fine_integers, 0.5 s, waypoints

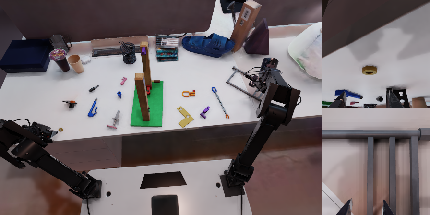R 429 -540 55, 38 -36 -86, -70 -72 -1, 28. L 269 512 48, 48 -30 -82, 52 85 -1, 41. Camera -145 8 863, 52 -3 -85, -8 -100 -2
42887,-54008,5542,26401,-10750,7422,2831,26943,51180,4772,6858,24592,-2214,4061

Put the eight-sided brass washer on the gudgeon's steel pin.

42684,-54133,5418,26365,-10768,7343,2926,29074,49771,1178,7041,24513,-2383,4088
